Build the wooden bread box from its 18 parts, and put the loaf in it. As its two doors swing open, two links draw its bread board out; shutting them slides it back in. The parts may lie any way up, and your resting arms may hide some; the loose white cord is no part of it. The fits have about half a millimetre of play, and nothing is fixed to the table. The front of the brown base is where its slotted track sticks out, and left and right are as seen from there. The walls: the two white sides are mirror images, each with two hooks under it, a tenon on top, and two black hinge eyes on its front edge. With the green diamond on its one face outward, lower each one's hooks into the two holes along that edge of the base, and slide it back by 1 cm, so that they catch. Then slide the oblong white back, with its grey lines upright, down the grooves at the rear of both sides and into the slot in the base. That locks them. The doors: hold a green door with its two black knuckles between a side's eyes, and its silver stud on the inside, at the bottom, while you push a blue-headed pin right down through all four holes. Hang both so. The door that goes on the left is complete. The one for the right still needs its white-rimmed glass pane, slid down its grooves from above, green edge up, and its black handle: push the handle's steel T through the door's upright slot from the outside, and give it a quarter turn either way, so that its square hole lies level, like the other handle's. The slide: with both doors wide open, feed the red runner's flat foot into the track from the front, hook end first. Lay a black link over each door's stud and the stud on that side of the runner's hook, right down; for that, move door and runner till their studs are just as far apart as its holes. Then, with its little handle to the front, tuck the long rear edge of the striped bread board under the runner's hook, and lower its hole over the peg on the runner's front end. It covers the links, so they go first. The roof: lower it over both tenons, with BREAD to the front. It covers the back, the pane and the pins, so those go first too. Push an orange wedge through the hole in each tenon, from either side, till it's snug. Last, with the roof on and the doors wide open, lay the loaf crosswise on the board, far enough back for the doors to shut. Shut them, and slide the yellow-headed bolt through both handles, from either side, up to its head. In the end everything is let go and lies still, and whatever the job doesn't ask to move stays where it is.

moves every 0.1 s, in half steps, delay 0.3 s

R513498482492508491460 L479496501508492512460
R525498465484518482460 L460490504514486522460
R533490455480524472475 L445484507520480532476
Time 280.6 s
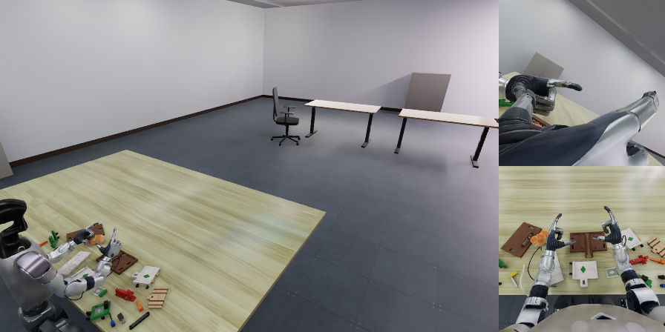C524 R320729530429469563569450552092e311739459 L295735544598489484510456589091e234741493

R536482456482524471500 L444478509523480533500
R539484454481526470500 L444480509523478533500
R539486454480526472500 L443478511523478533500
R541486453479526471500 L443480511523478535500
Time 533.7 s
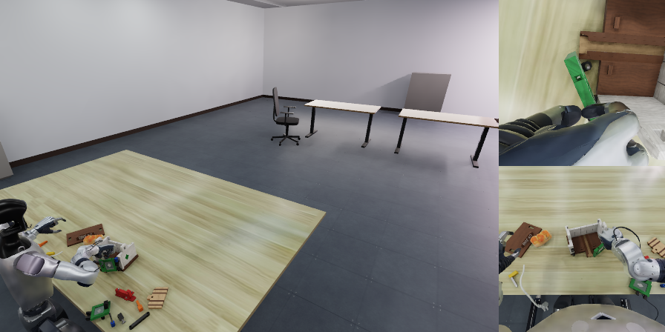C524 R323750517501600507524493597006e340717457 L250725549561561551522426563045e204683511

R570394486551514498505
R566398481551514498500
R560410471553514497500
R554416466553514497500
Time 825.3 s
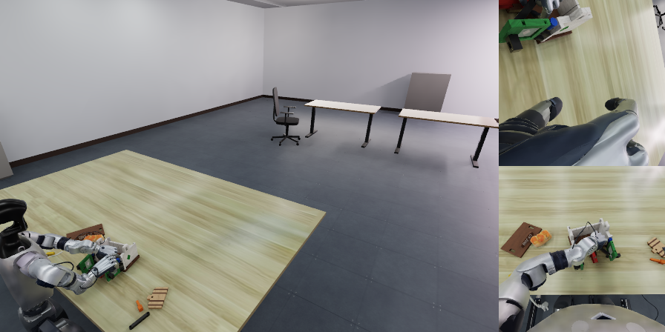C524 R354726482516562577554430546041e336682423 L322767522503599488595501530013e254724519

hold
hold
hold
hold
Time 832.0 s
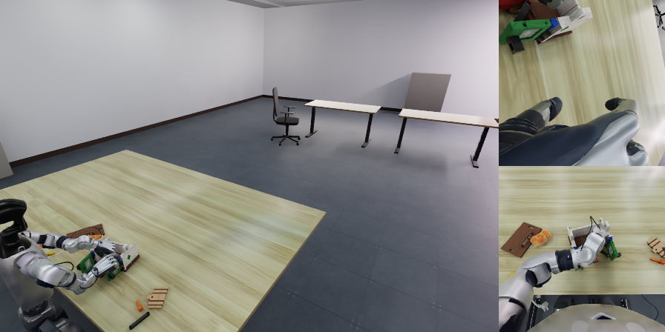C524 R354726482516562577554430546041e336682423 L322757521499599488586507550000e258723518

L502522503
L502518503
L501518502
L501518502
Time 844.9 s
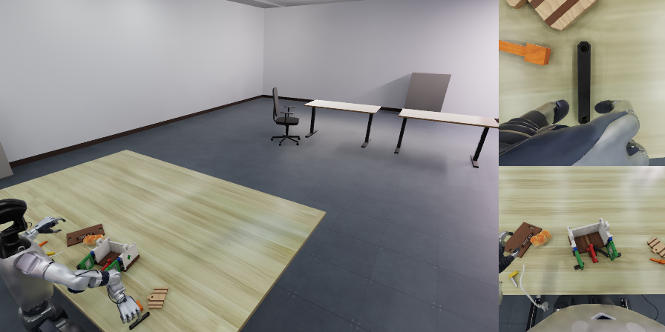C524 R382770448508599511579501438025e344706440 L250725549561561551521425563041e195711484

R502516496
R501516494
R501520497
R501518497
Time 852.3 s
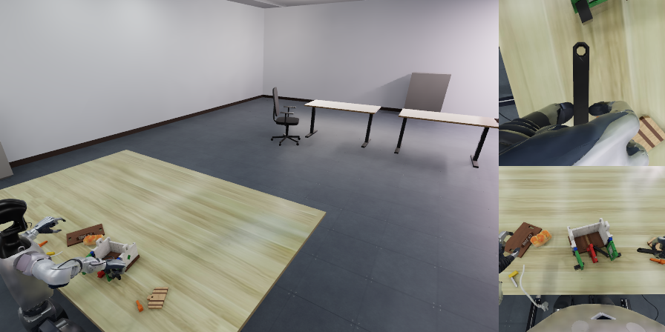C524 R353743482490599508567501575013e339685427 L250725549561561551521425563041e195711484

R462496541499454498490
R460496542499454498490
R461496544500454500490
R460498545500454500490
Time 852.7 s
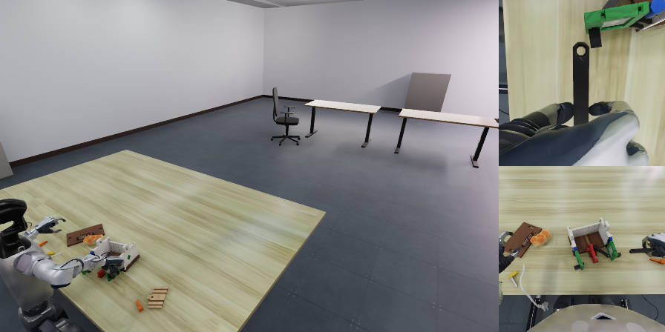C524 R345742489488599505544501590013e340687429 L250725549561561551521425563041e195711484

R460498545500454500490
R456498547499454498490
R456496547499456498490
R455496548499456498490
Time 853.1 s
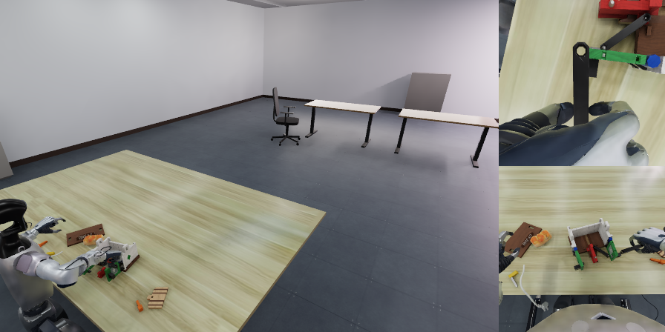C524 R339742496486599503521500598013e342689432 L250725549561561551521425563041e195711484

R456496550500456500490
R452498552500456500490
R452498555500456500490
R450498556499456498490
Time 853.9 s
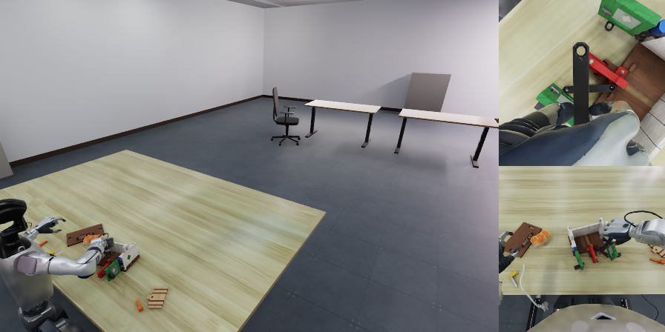C524 R320741516488599495462500592013e345698452 L250725549561561551521425563041e195711484

R462518541500470500490
R463514538501474502490
R477534524500482500490
R485554514500490500490
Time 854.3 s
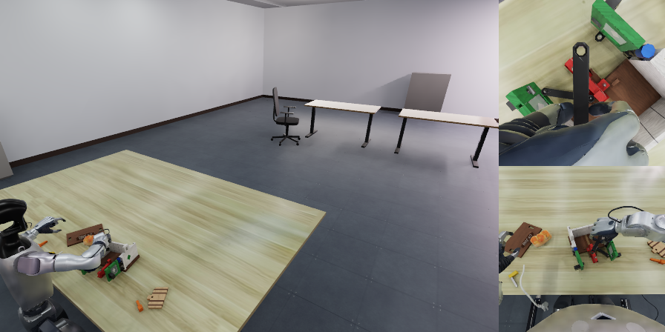C524 R314743522489599492447501585013e344700462 L250725549561561551521425563041e195711484

R478566514500490500490e476544525
R485548510500494500490e482534516
R494536506
R496528505
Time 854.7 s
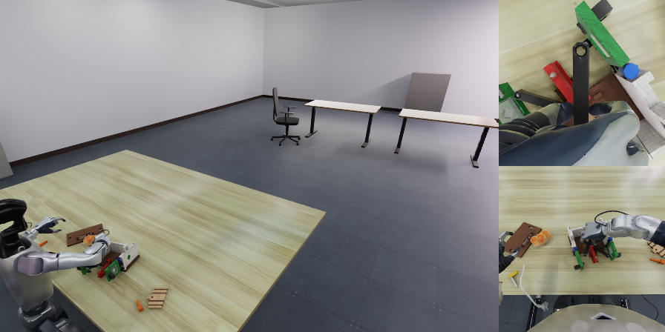C524 R308751526490599491437501578013e340704470 L250725549561561551521425563041e195711484

R494532502
R494530502
R497524502
R494518502
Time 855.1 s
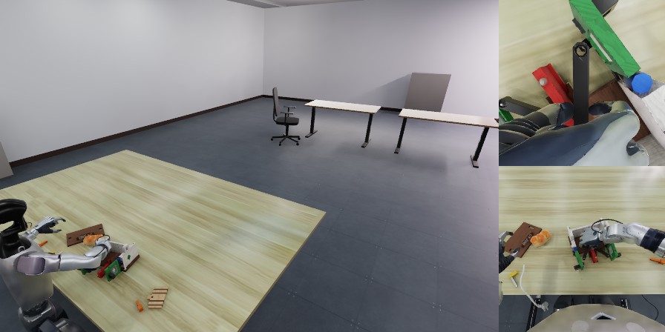C524 R307760526491599490436501577013e337710471 L250725549561561551521425563041e195711484

R494514502
R494512502
R494512502
R496514500
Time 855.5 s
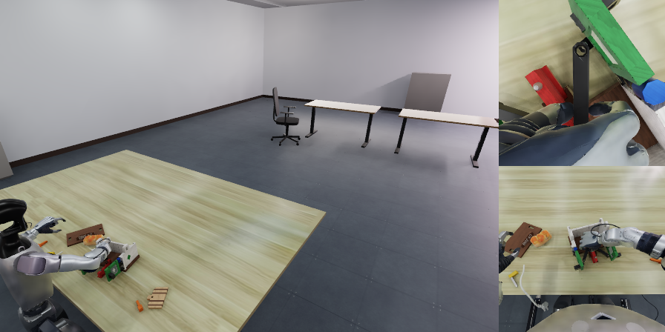C524 R307764526491599491436501577013e336712472 L250725549561561551521425563041e195711484

R496508500
R497502502
R495498503
R495498503
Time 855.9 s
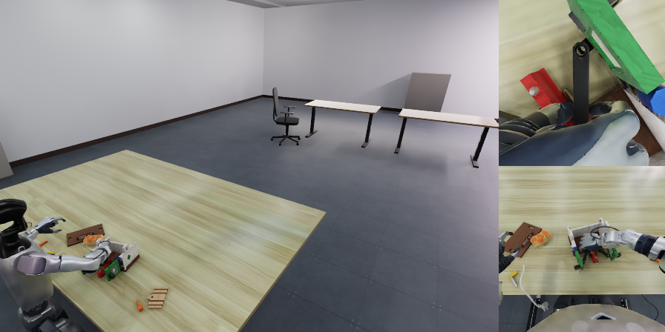C524 R306767526491599491436501577013e335713472 L250725549561561551521425563041e195711484

R492496503
R495496503
R497496502
R497496502
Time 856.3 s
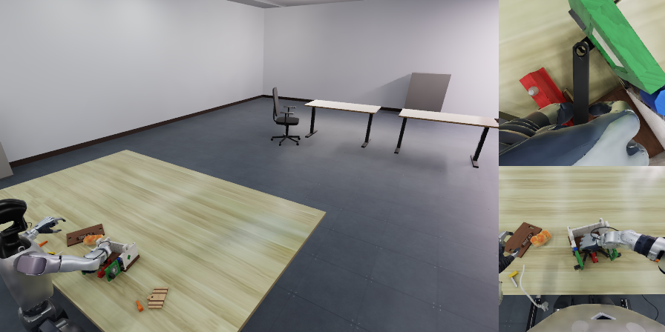C524 R307767526491599491436501577013e335714472 L250725549561561551521425563041e195711484

R497496502
R498496501
hold
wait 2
R499500498
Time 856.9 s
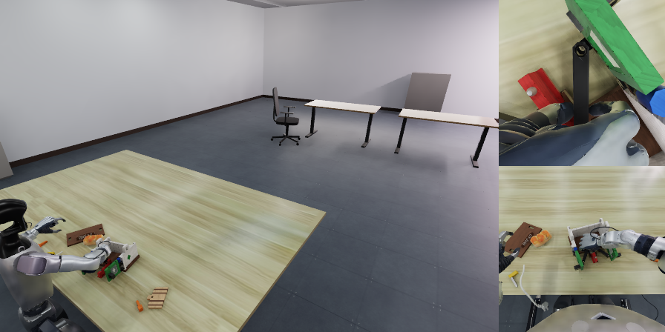C524 R306767526490599491436501577013e335714472 L250725549561561551521425563041e195711484

R498500497
hold
hold
hold
R502504499
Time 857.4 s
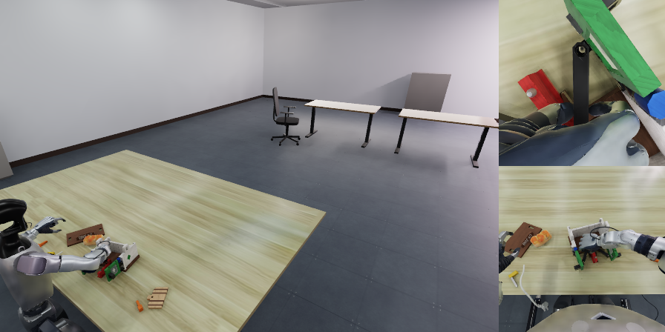C524 R306767526490599491435500576013e335713472 L250725549561561551521425563041e195711484

hold
hold
hold
hold
R501502497500506500490
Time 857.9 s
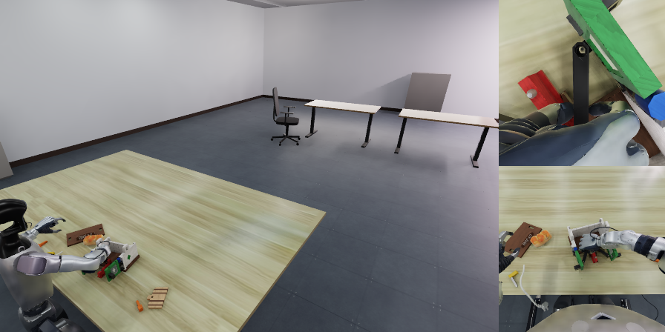C524 R306767526490599491436501577013e335714472 L250725549561561551521425563041e195711484

R502504496500512500490
R501504497501510502490
R497500502501506502490
R497502502
R497504502
R496506500
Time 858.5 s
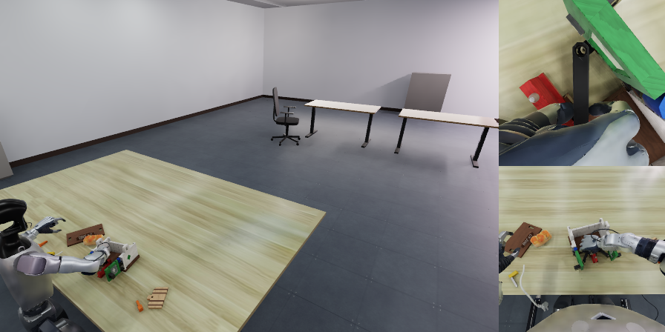C524 R306768525490599491440501580013e335715470 L250725549561561551521425563041e195711484

R498508501501498502490
R500506500
R499504498
hold
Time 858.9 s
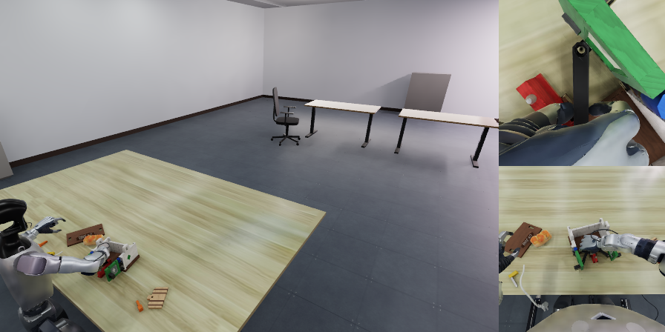C524 R306769525489599491441500581013e335715471 L250725549561561551521425563041e195711484

hold
hold
R497504499501496497490
R497504499
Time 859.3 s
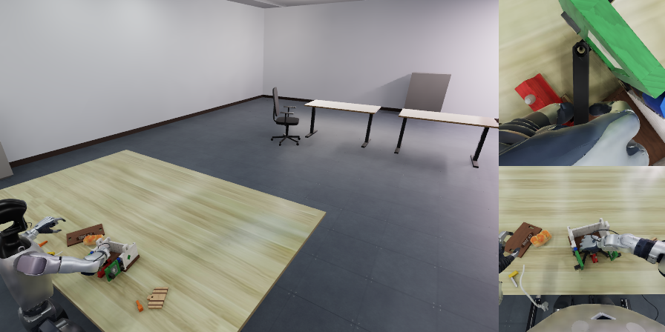C524 R306769525488599492441500580013e335715471 L250725549561561551521425563041e195711484

R500506500
R501506502
R500508500
R500508500
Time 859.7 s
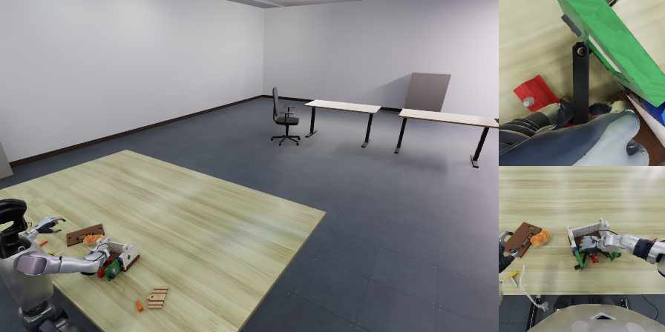C524 R306770525489599492439500579013e335716471 L250725549561561551521425563041e195711484

R502510499
R500510500
R500508500
hold
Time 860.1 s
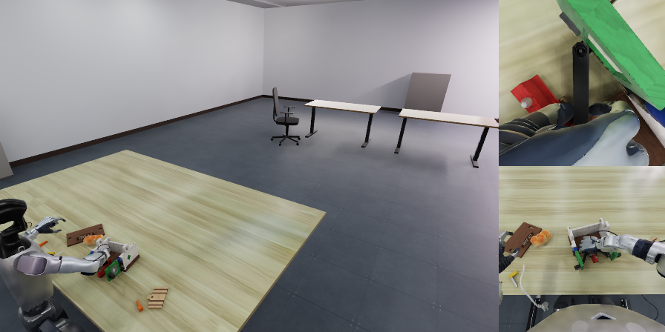C524 R306771525490599492439500579013e334716471 L250725549561561551521425563041e195711484

hold
hold
hold
R500500500500500500515
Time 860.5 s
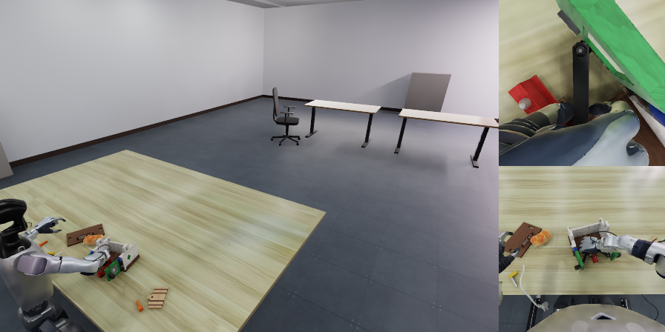C524 R306772525490599492439500579013e334716472 L250725549561561551521425563041e195711484

R500500500500498500515
R500500500500498500512
hold
hold
hold
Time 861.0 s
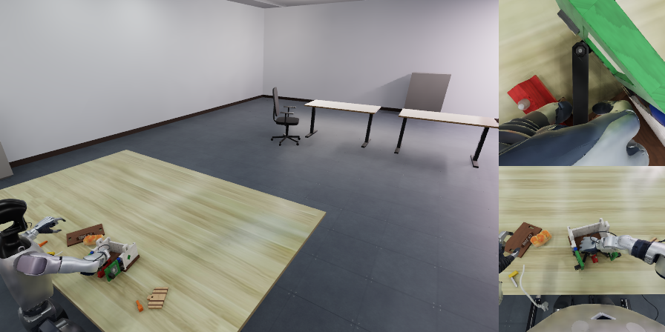C524 R306772525490599491439500579020e334716472 L250725549561561551521425563041e195711484

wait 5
R503482501
R503464501
R501448502
R493442504
R495432503500502504477
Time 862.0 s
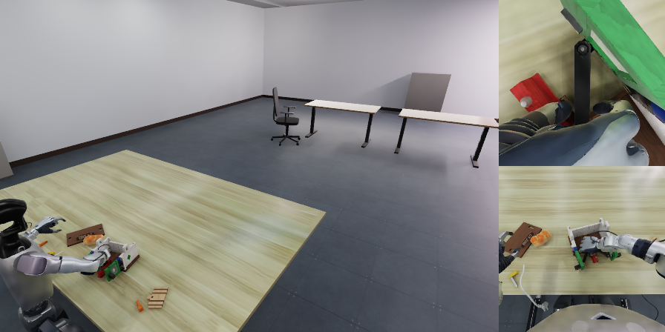C524 R306771525491599492438501579020e334715472 L250725549561561551521425563041e195711484

R494420502500502504477
R492416503503492505495
R489418502509480506500
R491450501513468509500
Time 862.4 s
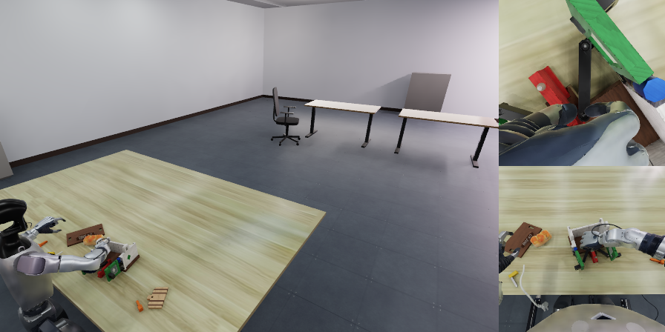C524 R307761525492599492438502579004e337711470 L250725549561561551521425563041e195711484

R494478502514464507500
R498508504516462506500
R502524503515462505500
R504546500511470502500
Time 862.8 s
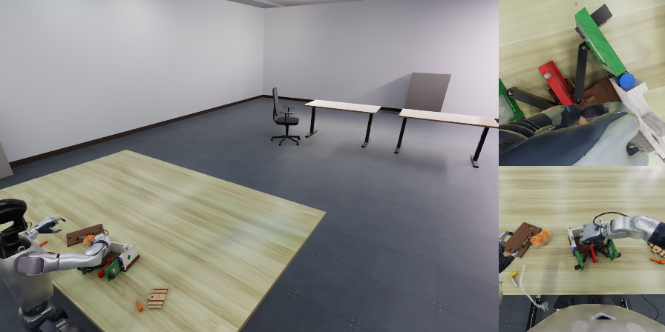C524 R306749526489599496429495570000e339705470 L250725549561561551521425563041e195711484

R507554500506480501500
R507552500504490500500
R508536497
R506530498
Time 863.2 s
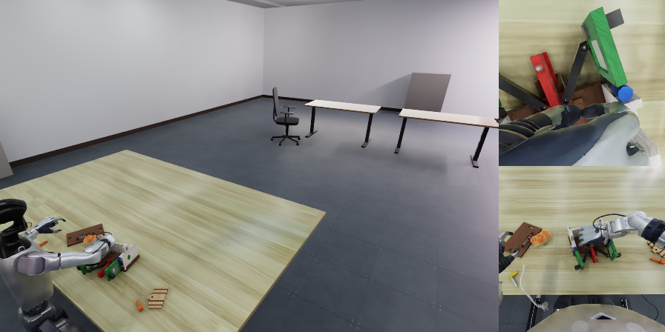C524 R305754527486599503415486551000e336707475 L250725549561561551521425563042e195711484

R503526501
R503528501
R504524500
R502522499
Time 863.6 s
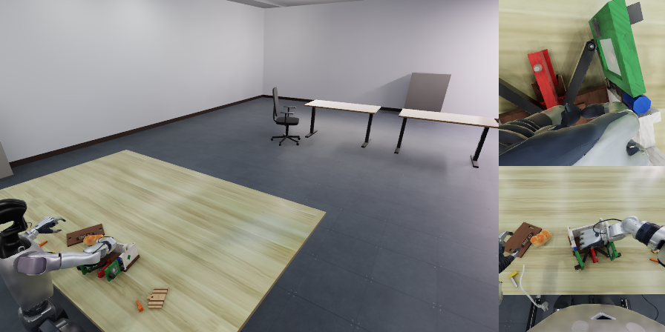C524 R306759527486599504414486549000e334709476 L250725549561561551521425563042e195711484

R502522499
R502522499
R502520499
R503514498
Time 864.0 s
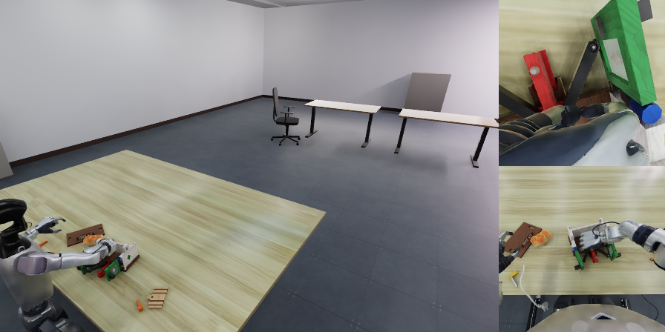C524 R306763527486599504414486549000e333710477 L250725549561561551521425563042e195711484

R502508499
R502506499
R502506499
R501504497
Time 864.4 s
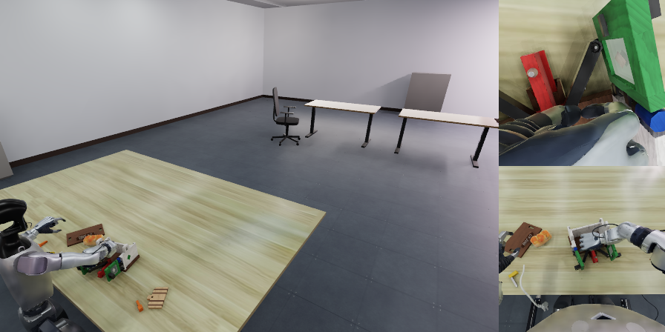C524 R306765527486599504414486549000e332712478 L250725549561561551521425563042e195711484

R499504498
hold
hold
hold
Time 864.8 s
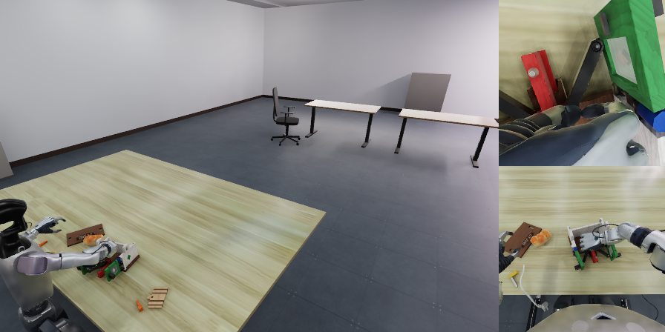C524 R306765527486599504414486549000e332712478 L250725549561561551521425563042e195711484

R500508500
R500514500
R500512500
R504514500
R503514501
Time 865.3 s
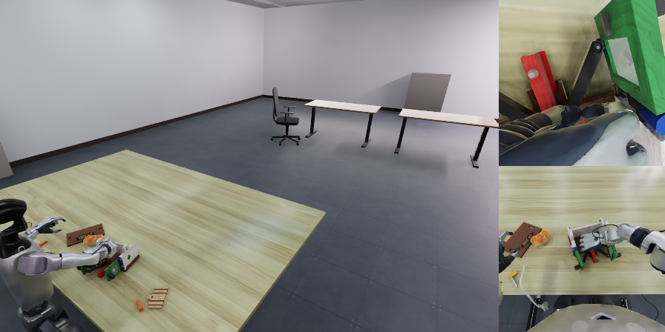C524 R305767527485599503414485550000e331712478 L250725549561561551521425563042e195711484

R504514500
R504514500
R503516498
R503516498
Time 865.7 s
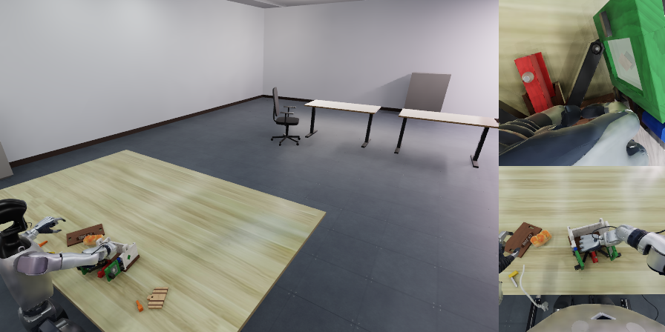C524 R305768527485599504414485550000e330713479 L250725549561561551521425563042e195711484

R503510498
R505508497
R505506497
R505506497
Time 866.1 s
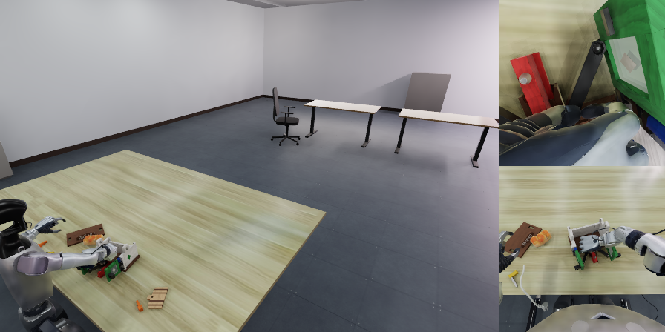C524 R305770527484599504415484550000e329714479 L250725549561561551521425563042e195711484

R505506497
R505506497
R505506497
R505506497
R505506497
R503504498
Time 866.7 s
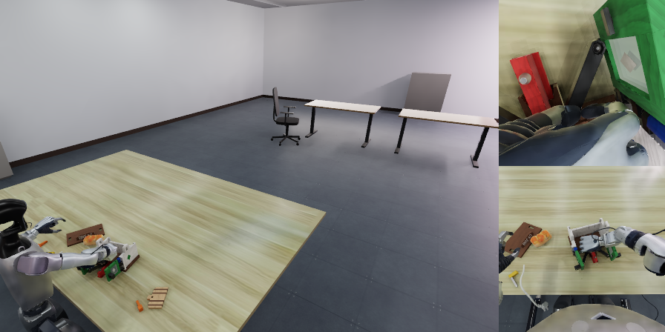C524 R305770527484599504415484549000e328714479 L250725549561561551521425563042e195711484

R503504498
R503504498
R503504498
R503504498
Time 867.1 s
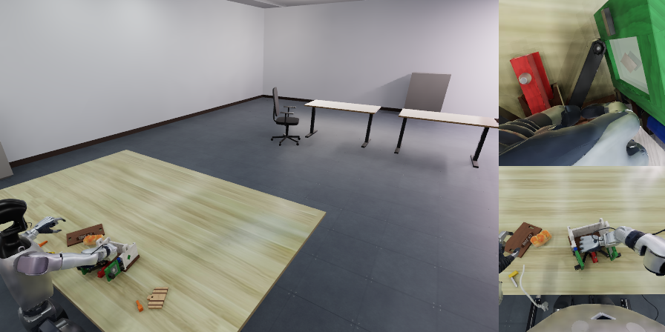C524 R305770527484599505414484549000e329714479 L250725549561561551521425563042e195711484

R503504498
R503504498
R503504498
R503504498
R503504498
R502484499
R500464500500500500500
R501446497
R494430499504502510500
R494418483512512516540
R497418462517524520540
R498412449524532523531
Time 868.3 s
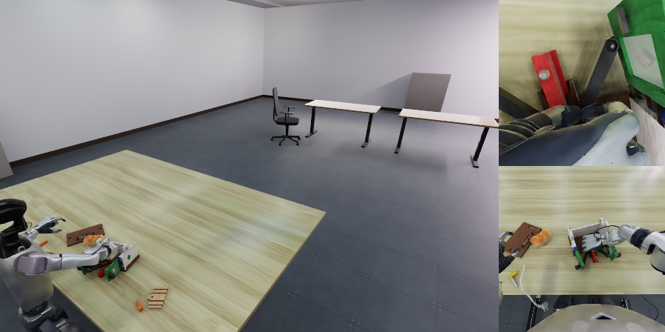C524 R309767525490599502415490551000e333712475 L250725549561561551521425563042e195711484

R490404452527532523510
R495404456528534522505
R498406456530534521500
R504410457529536519500
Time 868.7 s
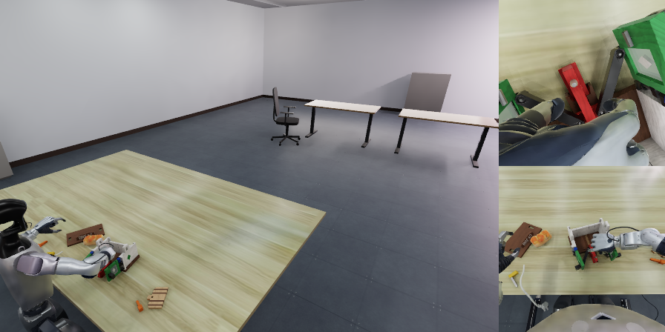C524 R313758516486599509425483564038e342709459 L250725549561561551521425563042e195711484

R509412459529536519500
R512418459529536519500
R515424460528536518500
R518430462528536518500
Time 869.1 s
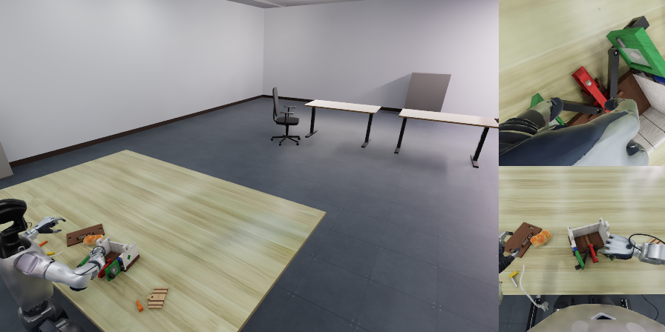C524 R317747505482595524445470578040e344702439 L250725549561561551521425563042e195711484

R521436465528536518500
R526444469528536518500
R528452470525536517500
R533460470524538518500
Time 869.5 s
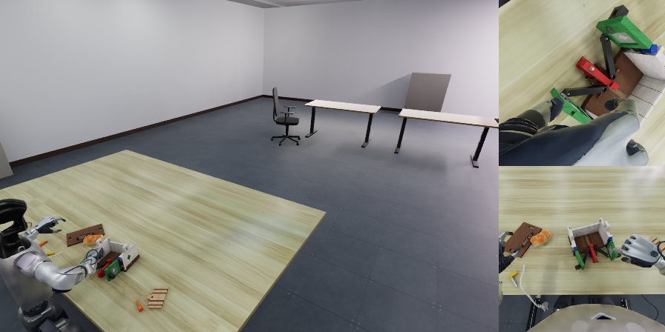C524 R322736496483589541470455584040e340689427 L250725549561561551521425563042e195711484

R536466470521538518500
R539472472521540518500
R543476475521540518500
R547482477521540518500
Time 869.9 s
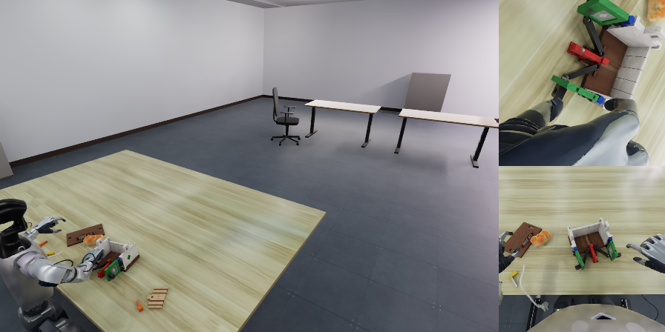C524 R328730491486583554490445583040e336681424 L250725549561561551521425563042e195711484

R550484478520540516500
R554490480520542516500
R559492481517542515500
R557494485516540514500
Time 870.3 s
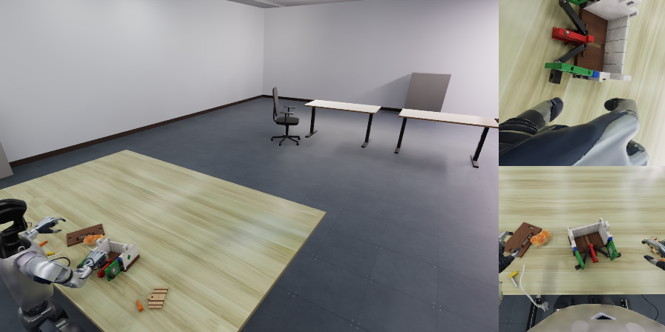C524 R336726486493574566517435574040e334678424 L250725549561561551521425563042e195711484

R549494488515534512500
R538496490514528510500
R526496493510518505500
R520496494508516505500
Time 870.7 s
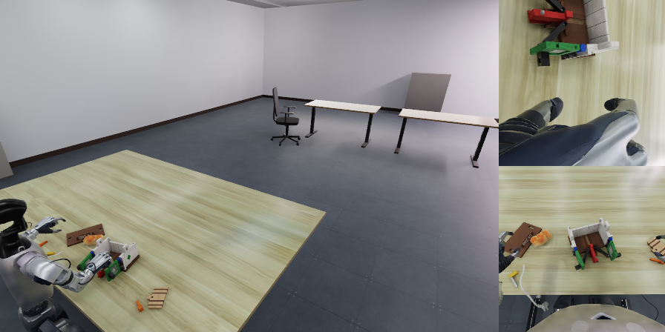C524 R345726484503569572536432564040e334679423 L250725549561561551521425563042e195711484

R518496495508514505500
R521496496508514505500
R519496497509514504500
R518496495508512502500
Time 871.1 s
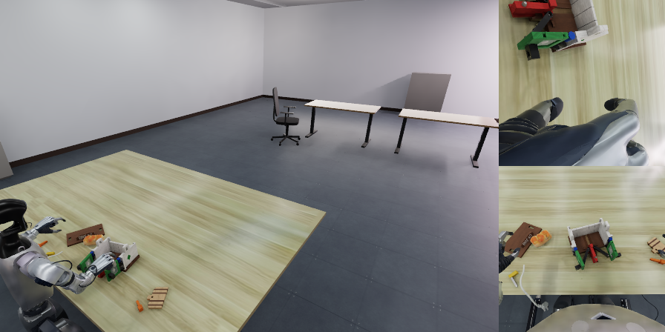C524 R350726483509566575546431556040e335680423 L250725549561561551521425563042e195711484

R518496495507512503500
R516494495507512503500
R509494499506508501500
R504494500
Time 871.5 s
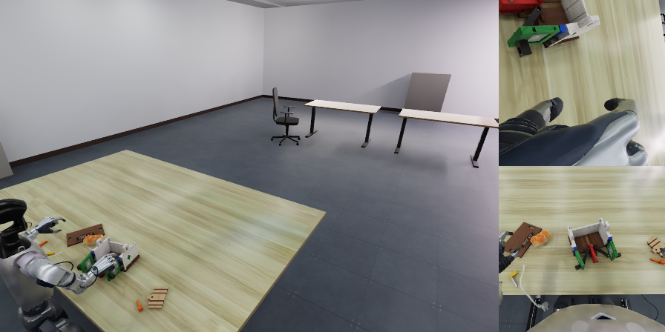C524 R352726483512564576551430551040e336681424 L250725549561561551521425563042e195711484

R502494499
R500494500
R500494500
R500494500
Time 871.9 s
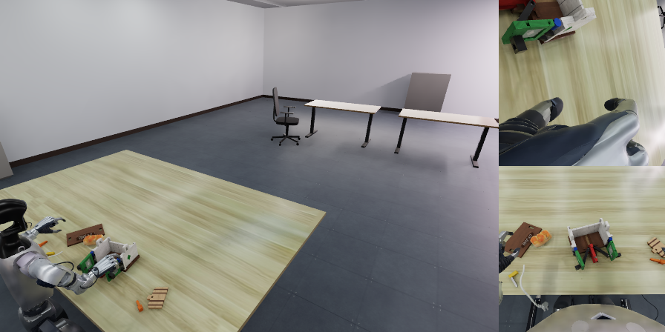C524 R354726482515564576553431548040e336682424 L250725549561561551521425563042e195711484

R502496499
hold
hold
hold
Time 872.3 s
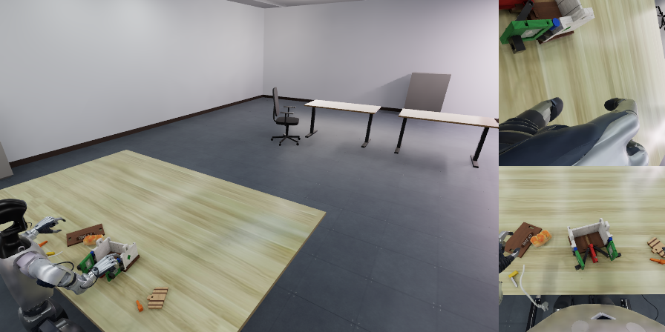C524 R354726482515563576553430547040e336682424 L250725549561561551521425563042e195711484

hold
hold
R512518500487496494489
R525538498474490486489
R535552499463486479494
